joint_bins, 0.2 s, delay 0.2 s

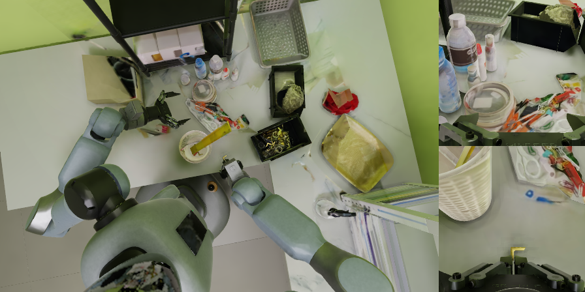R joints 39 72 -102 118 97 -24 18, 284 75 38, 5 40 -92, 99 -16 -1, 3. L joints 110 -81 -74 -135 -15 34 45, 294 333 127, 78 -22 -59, -26 -97 2, 103. Camera 258 89 1052, 5 5 -100, 78 -62 1

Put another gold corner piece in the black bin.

134 123 126 119 122 127 112 0 128 128 128 128 128 128 128 255
